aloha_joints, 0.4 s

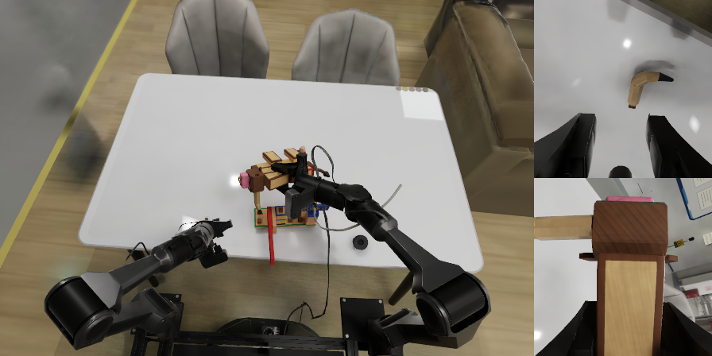R joints 29 84 -58 -87 -31 15, 320 16 256, 46 82 -33, 54 3 84, 31. L joints -37 76 -31 40 36 87, 235 206 76, 50 4 -86, -32 93 -14, 33. Camera -101 13 960, 51 4 -86, 7 -100 0
[-0.641, 1.320, -0.548, 0.705, 0.624, 1.519, 0.35, 0.511, 1.472, -1.017, -1.514, -0.548, 0.268, 0.33]

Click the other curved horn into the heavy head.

[-0.659, 1.373, -0.545, 0.797, 0.677, 1.494, 0.36, 0.511, 1.472, -1.017, -1.514, -0.548, 0.268, 0.00]
